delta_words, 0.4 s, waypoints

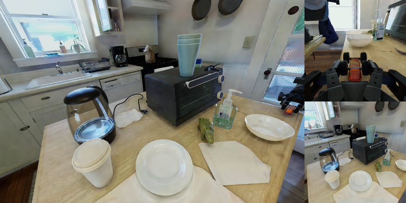R 646 313 466, -82 14 -55, -55 0 83, 51. Camera 351, -3 47 88, 100 7 0

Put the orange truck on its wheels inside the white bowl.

R left 27 up 58 near 14 tipnear 16 cw 7 tipright 18 close 40
